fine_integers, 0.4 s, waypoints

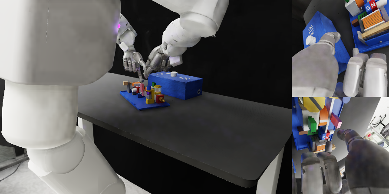R 389 -17 112, -38 23 -90, -75 -64 15, 24, tips -41 -83 195, -38 -113 194, -19 -80 97, 0 -82 92, 20 -87 81. L 491 94 90, -39 -84 -38, 3 40 -92, 45, tips -47 74 198, -45 127 199, -17 78 100, 1 80 93, 21 82 84. Camera -416 -699 347, 73 62 -30, 65 -76 0
38940,-1658,11221,-27182,13082,7036,2430,-4125,-8259,19463,-3772,-11255,19403,-1916,-7983,9657,25,-8203,9244,2003,-8744,8095,49065,9418,8963,-3512,-23504,15319,4464,-4686,7427,19821,-4476,12742,19893,-1661,7817,10029,124,7962,9297,2083,8236,8412

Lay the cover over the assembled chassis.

38155,-11988,14166,-24189,14996,10489,2624,-4090,-8329,19432,-3750,-11191,19379,-1923,-7994,9646,25,-8204,9243,1998,-8750,8089,49042,9364,8969,-3504,-23559,15223,4647,-4663,7485,19807,-4421,12604,19869,-1661,7817,10029,119,7969,9288,2083,8236,8411
